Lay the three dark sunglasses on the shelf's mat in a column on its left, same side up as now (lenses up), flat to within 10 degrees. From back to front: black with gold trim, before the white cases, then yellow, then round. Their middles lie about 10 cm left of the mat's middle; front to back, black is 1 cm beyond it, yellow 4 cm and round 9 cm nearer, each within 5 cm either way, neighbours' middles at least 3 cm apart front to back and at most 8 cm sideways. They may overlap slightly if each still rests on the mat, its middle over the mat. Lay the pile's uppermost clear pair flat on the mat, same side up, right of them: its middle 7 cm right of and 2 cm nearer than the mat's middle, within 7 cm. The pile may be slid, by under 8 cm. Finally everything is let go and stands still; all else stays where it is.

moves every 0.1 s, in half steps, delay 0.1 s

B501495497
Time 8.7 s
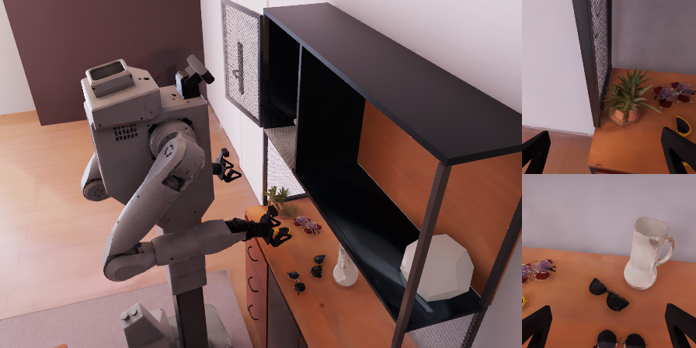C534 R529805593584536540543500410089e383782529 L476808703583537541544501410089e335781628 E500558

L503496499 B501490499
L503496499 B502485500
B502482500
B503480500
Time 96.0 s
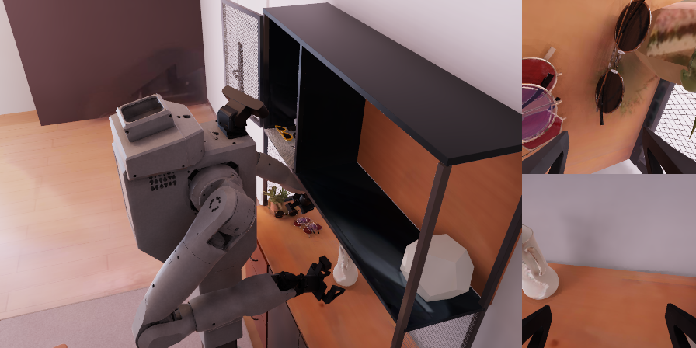C534 R571805525584536540543500410089e425782462 L550863700473585546451447569058e471763667 E517557

L482534516500500503492e514494499
L489526512501500501493e516490501
L499518516
L511506515
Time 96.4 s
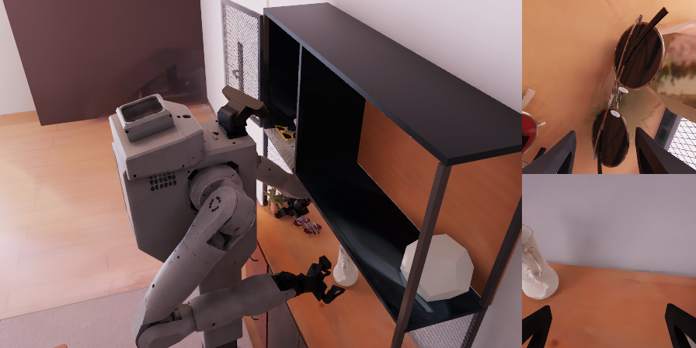C534 R571805525584536540543500410089e425782462 L544872702470584546453445569046e472764666 E517557

L502510513
L496514510
L496510507e511492502
L500508500500500500495e513490504
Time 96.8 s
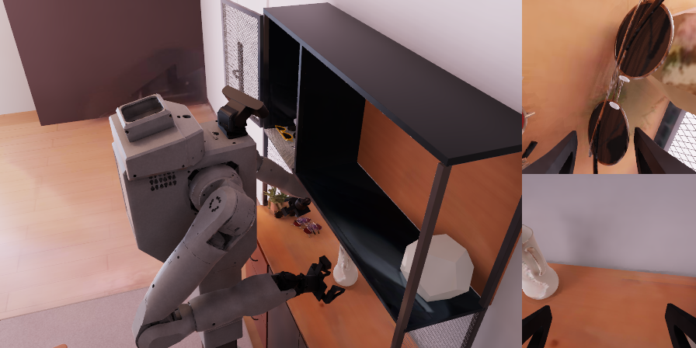C534 R571805525584536540543500410089e425782462 L545874705471584546452446569045e474764665 E517557

L508502497499500499495
L518498495500500497492
L514502491500500497492
L509506490500500500492
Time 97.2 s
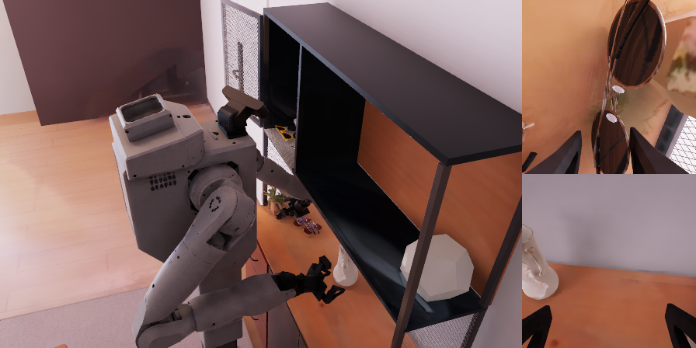C534 R571805525584536540543500410089e425782462 L545875705471584547453445569036e476763664 E517557

L508508488500500500492
L505504494500500500492
L503502497500500500492
L499502501500500500492
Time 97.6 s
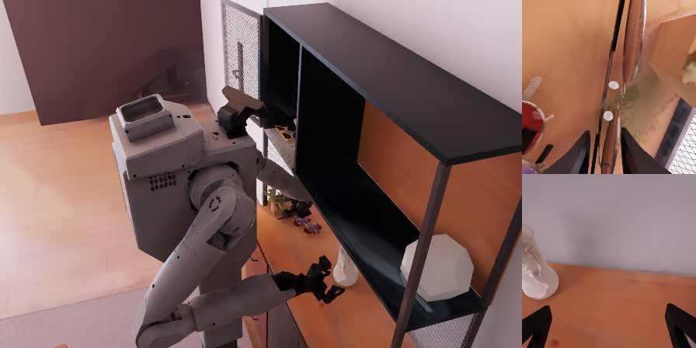C534 R571805525584536540543500410089e425782462 L547875703472584547453445569023e477764663 E517557

L497500503500500500492
L500502500499500499492
L500504497499498499493
L498504496497498500494
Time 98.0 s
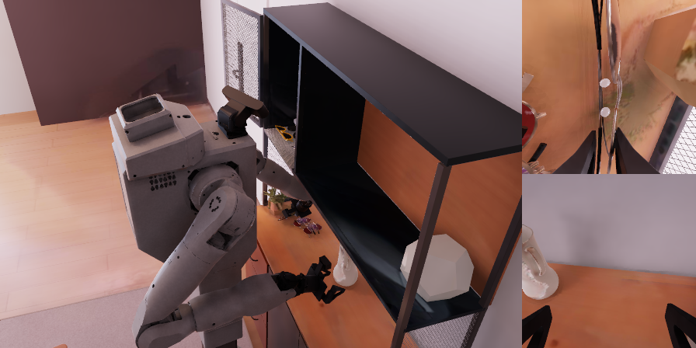C534 R571805525584536540543500410089e425782462 L547875704472583548453444568015e477764663 E517557

L498504496497500500494
L500504494499500499495
L500502497499500499495
L499502499500500500506
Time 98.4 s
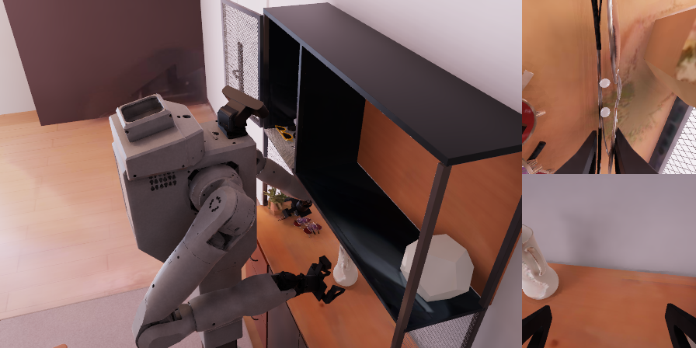C534 R571805525584536540543500410089e425782462 L547875704472583547452445568014e477764663 E517557

hold
L499502499
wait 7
L505482488
L512462478
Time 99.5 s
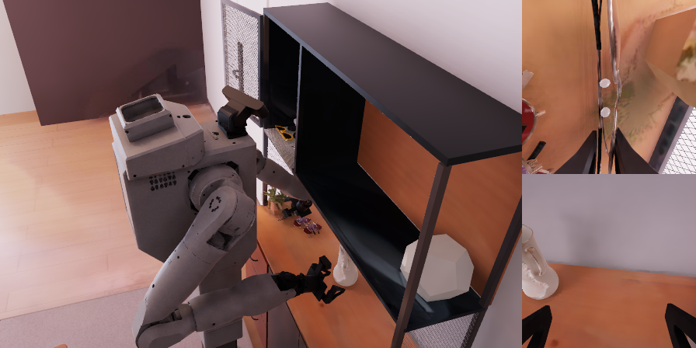C534 R571805525584536540543500410089e425782462 L547875704472584547452445568014e477763664 E517557

L514438470501504499500
L517416475507508498500
L496432480514518496500
L481456480519530493500
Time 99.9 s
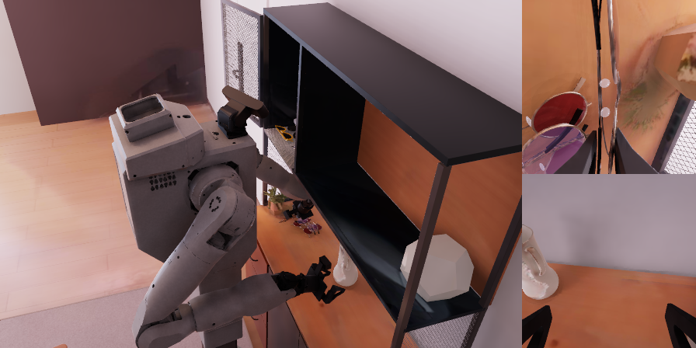C534 R571805525584536540543500410089e425782462 L549867692475585547455447572014e472761668 E517557

L471478469521536497500
L462492452519538503500
L484488446517534508500
L506478443516530509500
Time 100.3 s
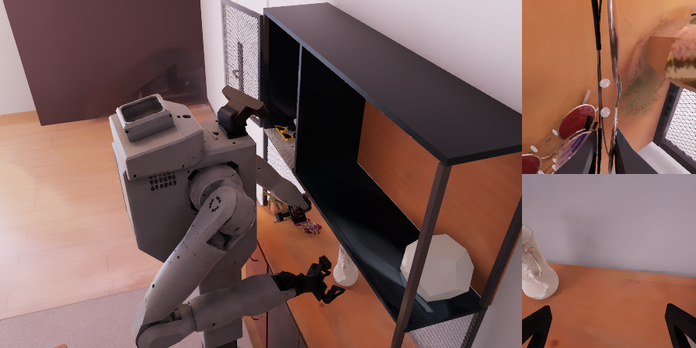C534 R571805525584536540543500410089e425782462 L543865683489579560472439574014e464759672 E517557

L514482440516530509500
L518484438516532506500e502526480
L509492433517532505500e492532479
L489508431517530505500
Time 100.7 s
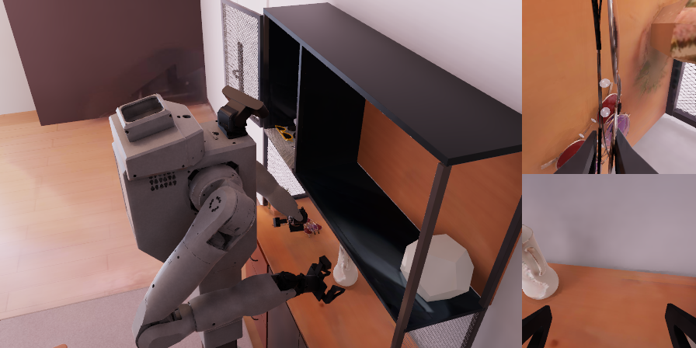C534 R571805525584536540543500410089e425782462 L544863670498573568490432573014e464761670 E517557

L484518434517530505500
L493514445516526503500
L507498471511518499500e492524482
L514504488510510498500e491524481
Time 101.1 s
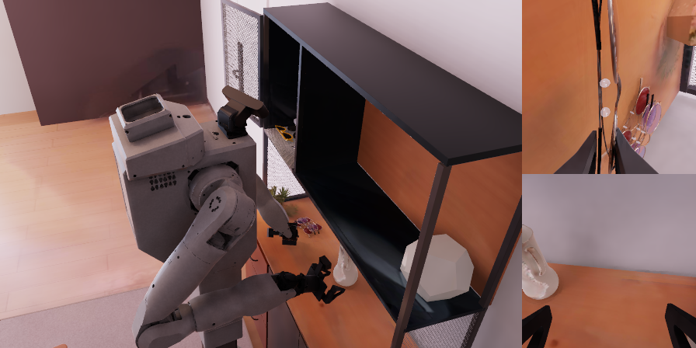C534 R571805525584536540543500410089e425782462 L539869657509568573506427568014e463767666 E517557

L511512502508504497500
L504520504508504500500
L506508500506504500500
L509502505
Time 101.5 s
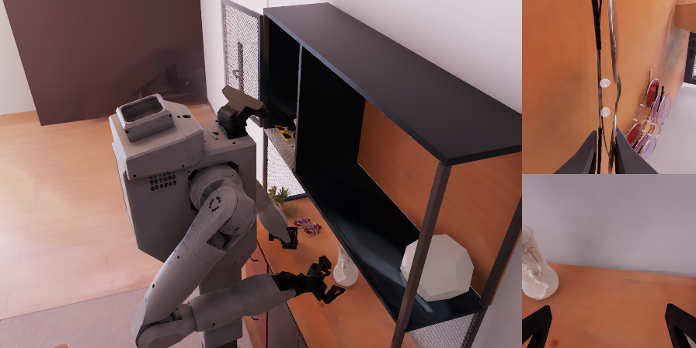C534 R571805525584536540543500410089e425782462 L540872654512566574508425566014e462771663 E517557

L513502512e495514488
L516502515507500498500e495516485
L509506511
L505502507
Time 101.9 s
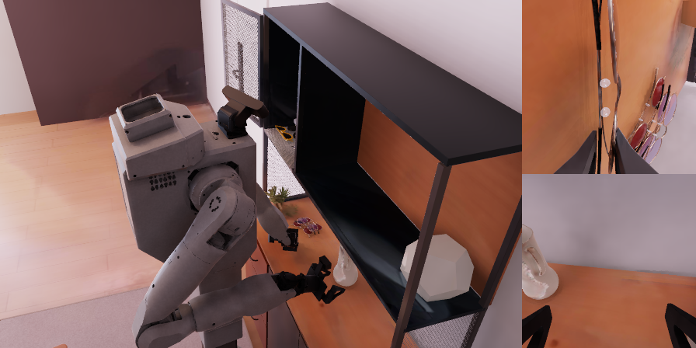C534 R571805525584536540543500410089e425782462 L541875655513566574507425566014e461773661 E517557

L506500508
L508504510
L506506508
L503504506
